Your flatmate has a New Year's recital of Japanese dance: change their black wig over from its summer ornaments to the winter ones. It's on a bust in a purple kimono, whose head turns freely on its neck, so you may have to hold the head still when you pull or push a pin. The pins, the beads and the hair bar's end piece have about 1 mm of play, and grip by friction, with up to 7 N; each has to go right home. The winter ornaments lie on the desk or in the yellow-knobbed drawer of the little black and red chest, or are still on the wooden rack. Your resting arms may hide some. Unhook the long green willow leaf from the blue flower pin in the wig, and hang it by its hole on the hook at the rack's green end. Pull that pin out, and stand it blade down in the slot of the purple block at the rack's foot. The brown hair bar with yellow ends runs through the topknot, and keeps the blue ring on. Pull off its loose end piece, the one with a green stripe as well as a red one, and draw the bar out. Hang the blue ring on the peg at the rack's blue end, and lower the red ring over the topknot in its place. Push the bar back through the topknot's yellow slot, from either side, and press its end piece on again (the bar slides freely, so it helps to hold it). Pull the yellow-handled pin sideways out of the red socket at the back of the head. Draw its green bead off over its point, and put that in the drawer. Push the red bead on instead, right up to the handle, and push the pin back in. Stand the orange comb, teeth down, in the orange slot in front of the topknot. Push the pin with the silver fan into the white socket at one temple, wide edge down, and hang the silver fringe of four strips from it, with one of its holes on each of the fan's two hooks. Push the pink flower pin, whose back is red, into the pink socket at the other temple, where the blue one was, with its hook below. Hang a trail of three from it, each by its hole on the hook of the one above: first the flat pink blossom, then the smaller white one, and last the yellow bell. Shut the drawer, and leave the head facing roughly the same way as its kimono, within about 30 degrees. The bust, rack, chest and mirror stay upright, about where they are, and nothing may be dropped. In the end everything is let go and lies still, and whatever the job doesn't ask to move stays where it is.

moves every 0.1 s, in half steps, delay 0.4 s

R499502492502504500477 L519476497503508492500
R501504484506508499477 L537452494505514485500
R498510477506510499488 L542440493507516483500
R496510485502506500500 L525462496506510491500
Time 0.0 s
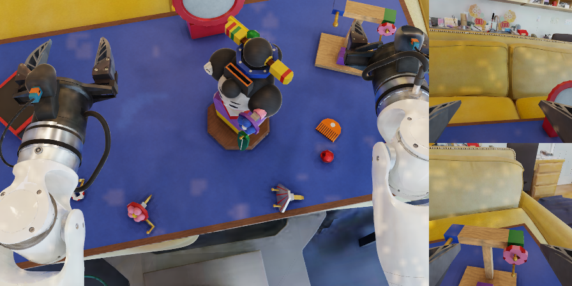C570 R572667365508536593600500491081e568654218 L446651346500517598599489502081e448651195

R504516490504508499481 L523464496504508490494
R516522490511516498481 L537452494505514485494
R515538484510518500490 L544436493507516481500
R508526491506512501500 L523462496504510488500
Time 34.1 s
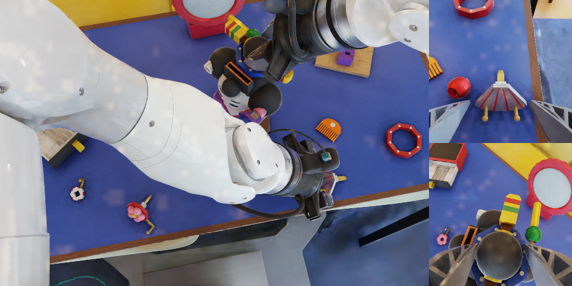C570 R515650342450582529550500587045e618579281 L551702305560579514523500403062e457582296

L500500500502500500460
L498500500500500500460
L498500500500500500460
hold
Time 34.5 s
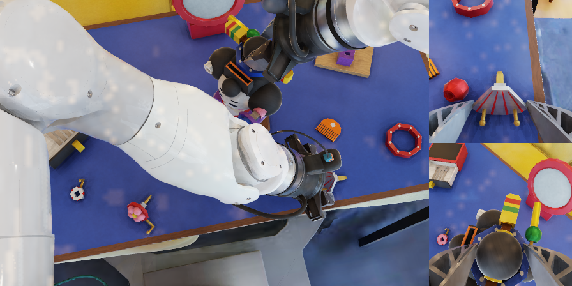C570 R515650342450582529550500587045e618579281 L552704306560579514523500403053e458583296

hold
hold
hold
hold
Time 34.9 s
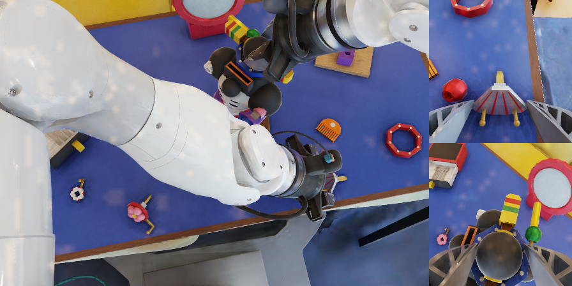C570 R515650342450582529550500587045e618579281 L552704305560579514523500403053e458583296

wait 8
L500486498
L499470496
L496454485
L492446476499500496490
L466440470497496483490
L442438470494490473490
L422448467493488470490
L423448465491490468490
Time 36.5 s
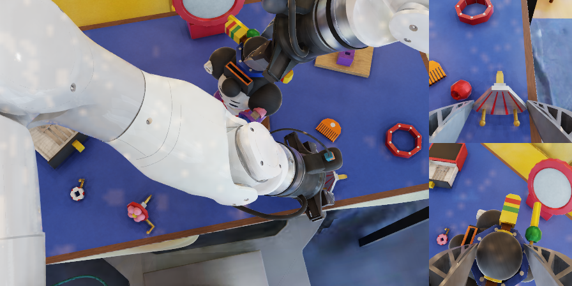C570 R515650342450582529550500587045e618579281 L550697304560579514523500403053e454578295

L418450466491490468490
L418448470493488468490
L418448470491488468490
L420448470491488466490
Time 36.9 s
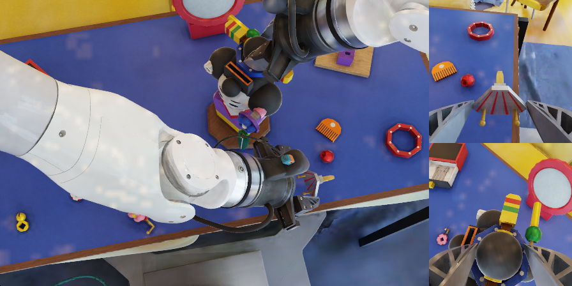C570 R515650342450582529550500587045e618579281 L538684299574565517529492404053e435573289

L425458488494486473490e436496433
L431468499497486481490e455492442
L439470504499488484490
L445482525501484492490
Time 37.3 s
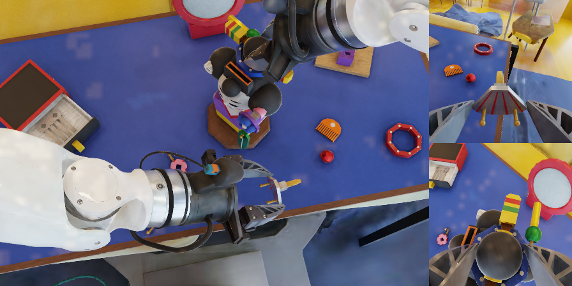C570 R515650342450582529550500587045e618579281 L522672293586546520532480408053e414572275

L447492548504480501490
L451490553506482501490
L460498558505484507490
L469506566506484513490
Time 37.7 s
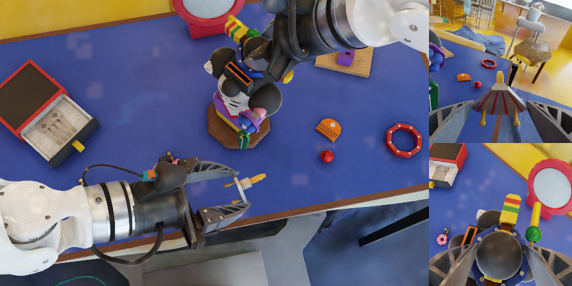C570 R515650342450582529550500587045e618579281 L508665293590534528538473411053e403571262

L474508569508484513490
L488504538505492507490
L488504538505492509490
L481508556506486513490
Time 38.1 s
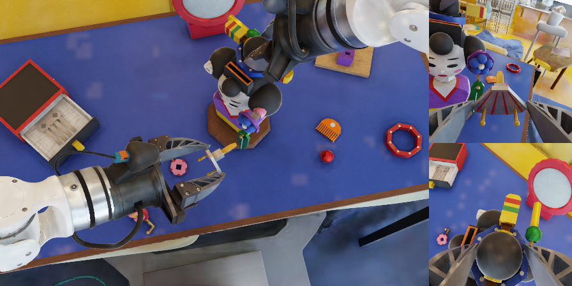C570 R515650342450582529550500587045e618579281 L499664304584535541550478416053e401569257

L479506563506486513490
L490504539503492507490
L491502531505494507490
L489504533503492507490
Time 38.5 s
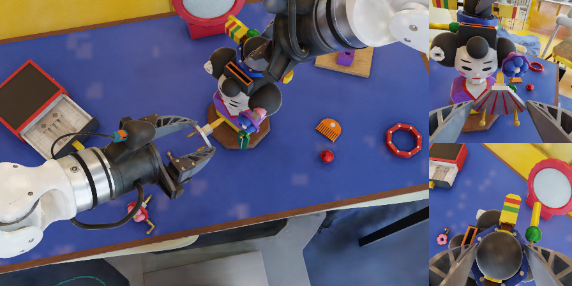C570 R515650342450582529550500587045e618579281 L495666315577540550559485421053e402568259

L491504531503494507490
L494504525503496507490
L495504519501496504490
L497502516502496502490
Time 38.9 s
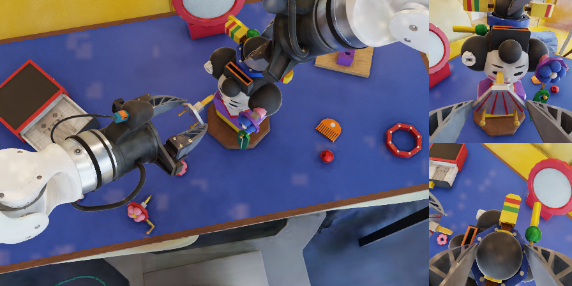C570 R515650342450582529550500587045e618578281 L491666324570543557566492425053e403567261

L498502514502496502490
L498502514502498502490
L496504513501498504490
L496504513
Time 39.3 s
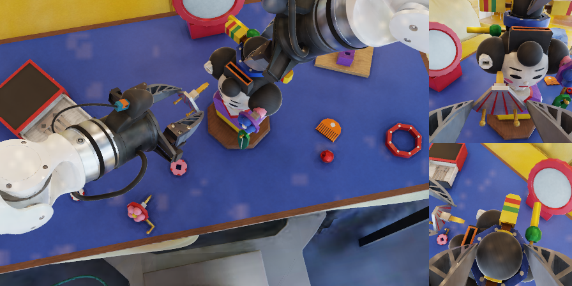C570 R515650342450582529550500587045e618578281 L489667329566544561569495428053e404567262

L501500508
hold
hold
hold
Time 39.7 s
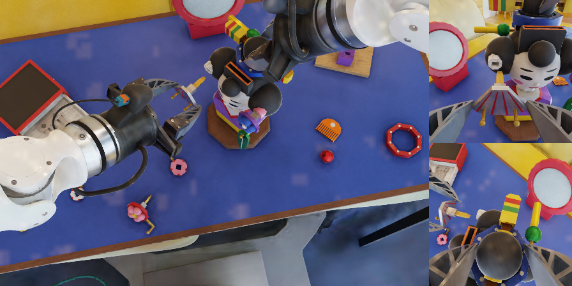C570 R515650342450582529550500587045e618578281 L488668332563545563571498430053e405567263

hold
hold
hold
hold
hold
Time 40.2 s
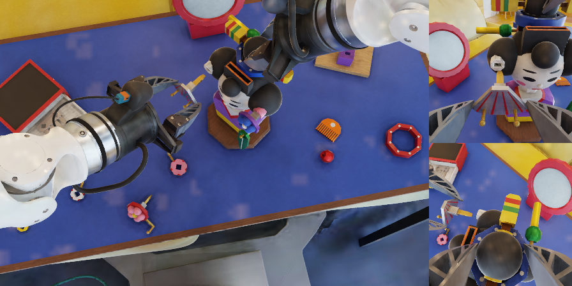C570 R515650342450582529550500587045e618578281 L488667332563545563571498430053e405567264

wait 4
L501500506
L504498513
L504496513
L506496511
L509500510
L511500510
L505500507
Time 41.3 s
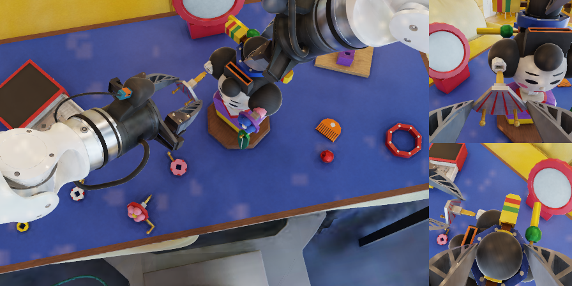C570 R515650342450582529550500587045e618578281 L489667334563545563571498430053e406567264

L501498504
hold
hold
hold
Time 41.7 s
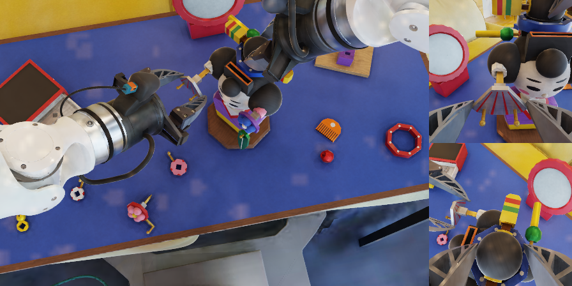C570 R515650342450582529550500587045e618578281 L491667336564545562571498429053e407567266

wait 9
L503500505
L507500507
L509502510
L509502510502500498490
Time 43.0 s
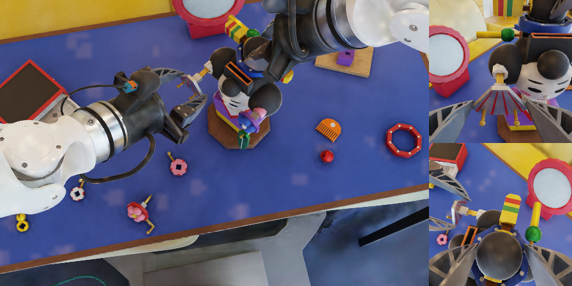C570 R515650342450582529550500587045e618578281 L491667336564545563571498430053e407567266

L508500511
L508500511
L510500512
L510500512
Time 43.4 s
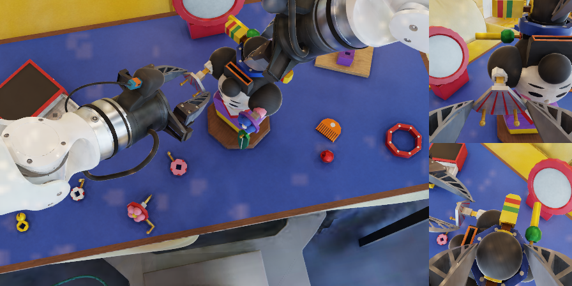C570 R515650342450582529550500587045e618578281 L492667337564545563571498430053e408567267

L505500507
R499502496 L504498503
R499502496 L504498503
R499502496 L504498503
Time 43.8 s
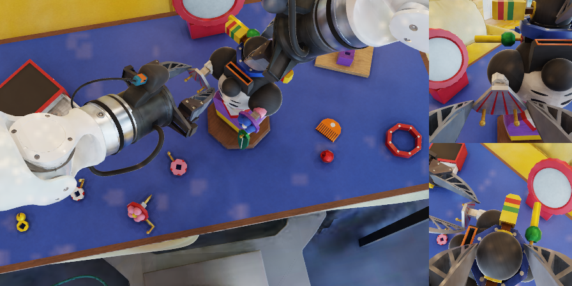C570 R515650342450582529550500587045e618578281 L494667339564545563571498430053e409568269

R499502496 L504498503
R499502496 L504496503
R499502496 L504496503
R499502496 L504498501
R499502496 L502496500
R499502496 L502496502
R499502496 L502498502
R499502496 L504498501
R499502496 L504496503
R499502496 L502496500
R499502496 L500498498
R499502496 L500498500500502498514
L500496500500500498509
L500498500500500498507
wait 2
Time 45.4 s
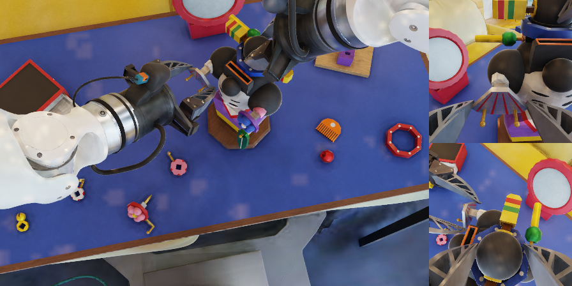C570 R515650342450582529550500587045e618578281 L494668340564545563571498429054e409568270

hold
R499500496498500500514 L491494490
R500502498500500500510 L483488483
R500500500500500500507 L468484472498496500500
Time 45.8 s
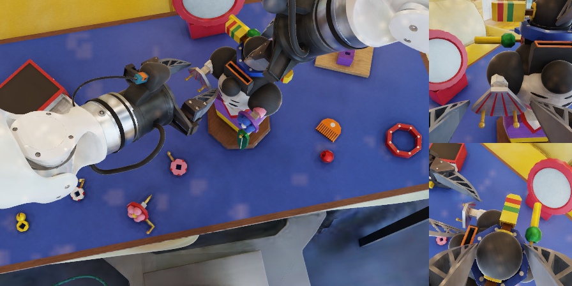C570 R515650342451582529550500587045e618578281 L494667340564544563571497429062e409568269

R501494508e498484498 L455482464496494501500
R507484505e504482490 L443492466488484500500
R514476498 L434502473480474499500
R511482498 L458504483486482500500
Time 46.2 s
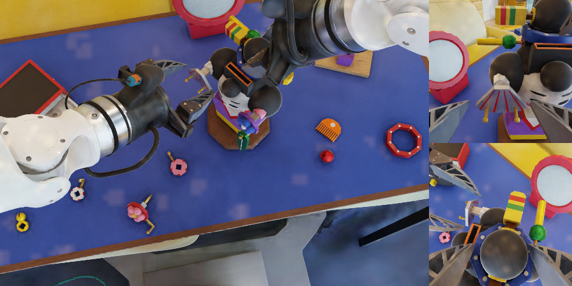C570 R515651340451583527549501587054e618578281 L491665338564544563571497430062e407567266

R516468490500506500500 L460504485486482500500
R526448480499510496500 L442508484480474501500
R521452481499512494493 L439512486478470500500
R515468484497514493492 L445514491478470498500
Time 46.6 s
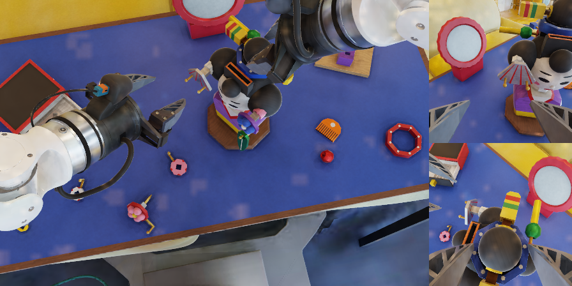C570 R517648340451583528549500587054e619576279 L480664332556550566579491440062e402563254

R515476482495514493491e497468493 L450518494478472498500
R515474484497514493494e495462493 L452520498478470500500
R524498478494522487488 L455522501478470500500
R532522467490530484490 L461520506478472498500
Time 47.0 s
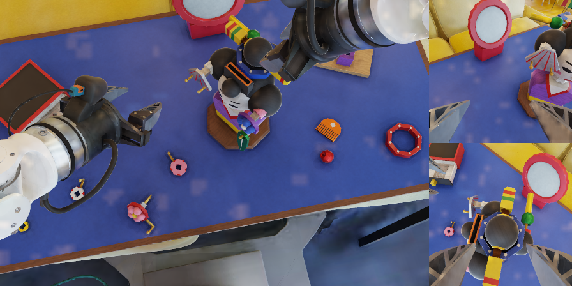C570 R522641336456585529556501583049e621575275 L469666329543560568589484458062e400560247

R520518477495516491495 L458520507478472498500
R505504493 L458522507480470501500
L458524507480470501500e512494524
Re494482499 L460524508478472500500
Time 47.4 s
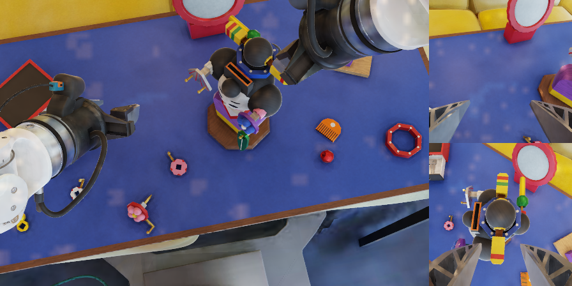C570 R526640331467590530568500573036e620569274 L459671329529571564596478482062e399559245

Re494478497 L456522509478472500500
R503498505 L458522509480472501500
L458524507478472500500
L458524507478472500500
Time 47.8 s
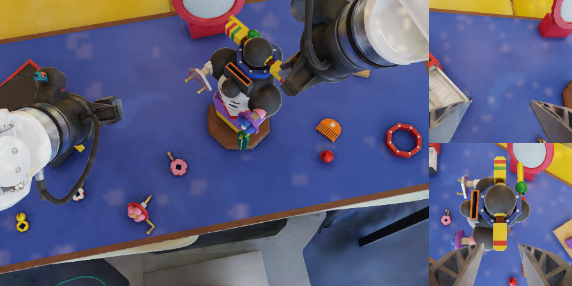C570 R527641329470591530571500571034e620568274 L450676330515581557597476508062e401559249

L456522511480470501500
Re494480499 L458522509478470500500
Re494478499 L458522509478472500500
L458522511480472501500e498536522
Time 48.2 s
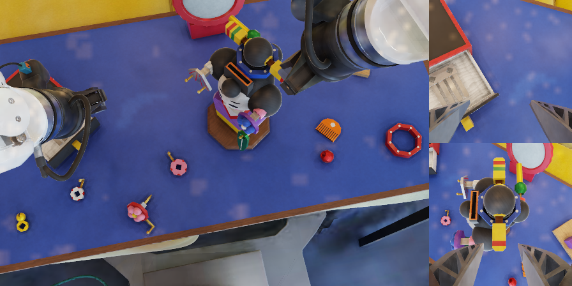C570 R527641329471591530571499570034e619566274 L441682330505590544592479533062e403559254

L460522508482472501500e491544517
L470516509484476499500
L474512508486482500500
Re492478499 L485506508494490501500e492530501
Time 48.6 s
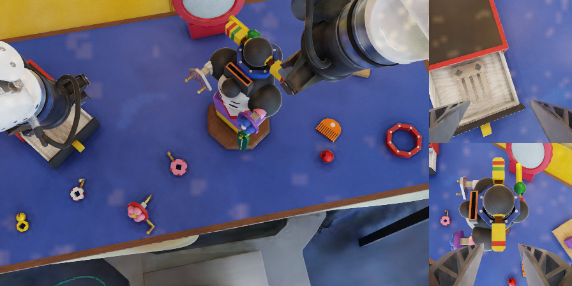C570 R528641330471591530571499570034e619564273 L432687331497596528582487555062e406561260

Re492476497 L489506504496492499500e487532496
L491508503494490499500
L487508504492490499500
L488508502492492499500e492534501
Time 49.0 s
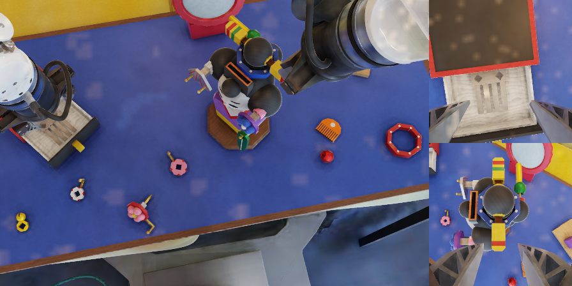C570 R527641330471591530571500570034e619563273 L425690332493598516573494568062e405568264

L487506504494490499500
Re490478496 L489506504494492499500
Re490476496 L493504503496494499500
hold
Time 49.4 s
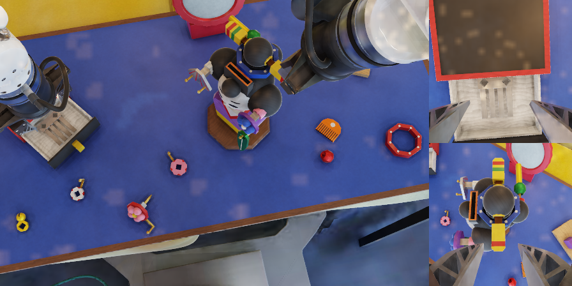C570 R528641330471591530571499570034e618561273 L423692332492599511568497573062e404573264

Le495512495
Le497510495
hold
hold
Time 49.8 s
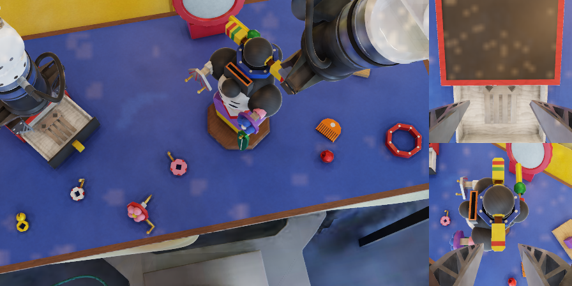C570 R528641330471591530571499570034e617558272 L421693333492599507565500576062e403578264

hold
hold
hold
hold
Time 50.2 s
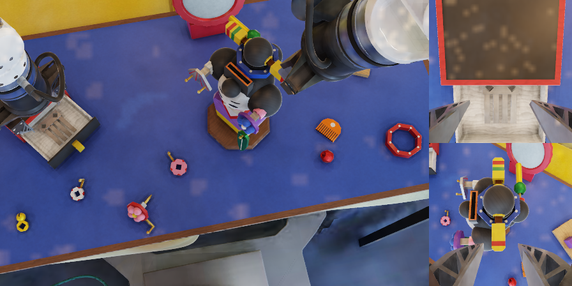C570 R528641330471591530571499570034e617558272 L421693333492599507564500577062e403579264

hold
R496514501 L498518502
R491526505498500500500 L495530503502500502500
R494528501 L498530502
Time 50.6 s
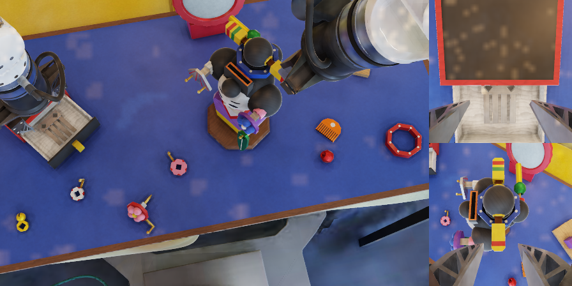C570 R528641330471591530571499570034e617558272 L421693333492599507564500577062e403579264

R497522504498500498495 L500524502502500500494e493536495
R495518503498500500495e486488510 L498522502500500500494e491542490
R496516501 L502518502
R501510504 L503510505
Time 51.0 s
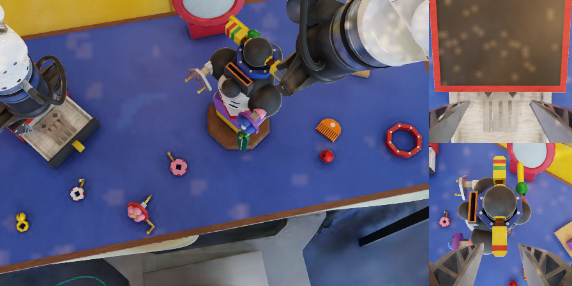C570 R526644330471591530571500570034e616557274 L420696333491599508564500577062e403581265

R500512502 L504508503
R498516502 L502508502e495526491
R496516501 L502510502e494530489
R498512502e489490508 L504506503
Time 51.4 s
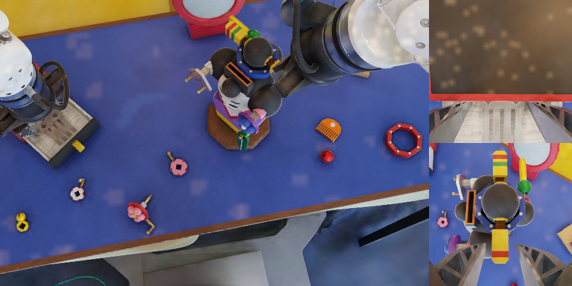C570 R525647331471591530571500570029e613556276 L420701333491599507564500577057e402587264

R498506500500500500471e491490505 L504500503
R502502502500500498471
R500500500500500498484
R500500500500500500484
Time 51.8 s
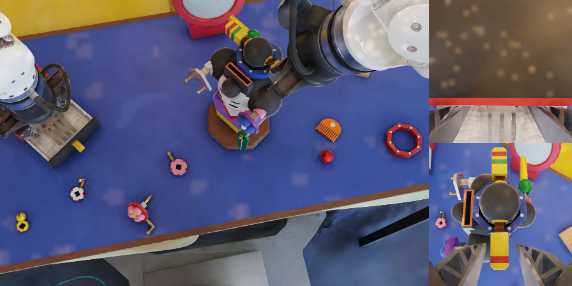C570 R525650332471591529571500570029e612556278 L420702333491599508564500577057e402590263

R500500500500500500484
hold
hold
hold
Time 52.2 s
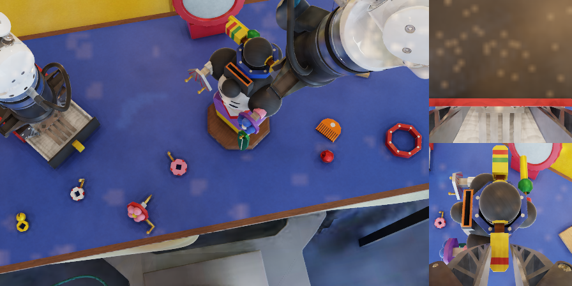C570 R525650332471591530571499570016e611554278 L420702334491599508564500577057e402591263

hold
L500502500
L500504500
L500502500500500500460
L500502502502500500460e497510495
L502502502502500500460e497510495
L502502498500500498460
L502502498500500500460
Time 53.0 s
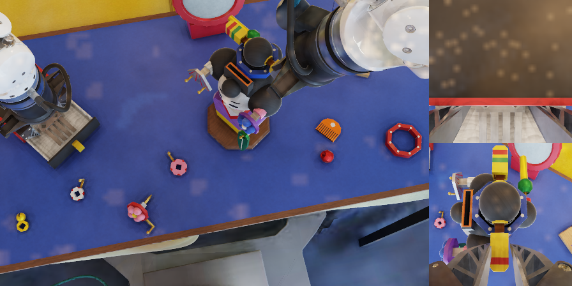C570 R525650332471591530571499570016e611554278 L420703333491599507564500577052e402591263

hold
hold
hold
hold
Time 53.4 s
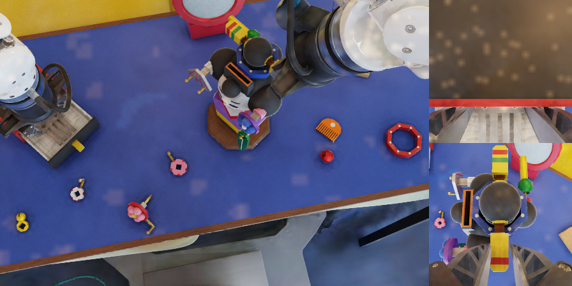C570 R525650332471591530571499570016e611554278 L420703334491599508564499577048e402592263

L505488495
L510474491
L509452495
L508440499502502500490
L531434509516512501490e480496462
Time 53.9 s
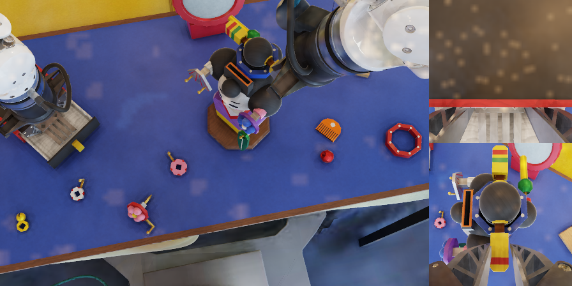C570 R525650332471591530571499570016e611554278 L420702333491599508564499577048e401591262

L553434513526520500490e475500453
L565446509529524499490
L559456510530524501490
L550468504530524501490
